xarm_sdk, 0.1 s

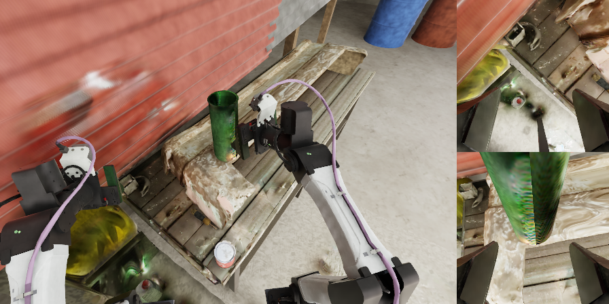R 383 -117 356, 76 57 -31, 58 -81 -7, 86. L 275 291 309, 84 0 -55, 0 -100 -1, 87. Camera -72 -33 823, 65 -5 -76, -9 -100 -2
right.set_servo_cartesian([382.8, -116.6, 355.8, -167.4, -71.6, 23.5])
right.set_gripper_position(842)
left.set_servo_cartesian([275.5, 291.2, 308.6, -178.9, -56.7, -1.1])
left.set_gripper_position(850)

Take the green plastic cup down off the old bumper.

right.set_servo_cartesian([389.9, -112.1, 382.6, -172.2, -78.1, 29.3])
right.set_gripper_position(850)
left.set_servo_cartesian([275.5, 291.2, 308.7, -178.9, -56.8, -1.1])
